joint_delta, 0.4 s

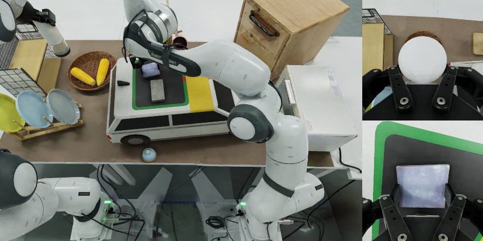R joints 19 35 38 -60 -19 89 32, 507 108 257, 0 1 -100, 33 -95 -1, 69. L joints 0 -22 8 -111 -3 123 8, 557 472 450, 57 3 -82, 5 -100 0, 62. Camera -130 -46 979, 48 2 -88, 1 -100 -2

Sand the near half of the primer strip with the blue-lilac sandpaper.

R392339526302585545503460 L500500500500500500500460
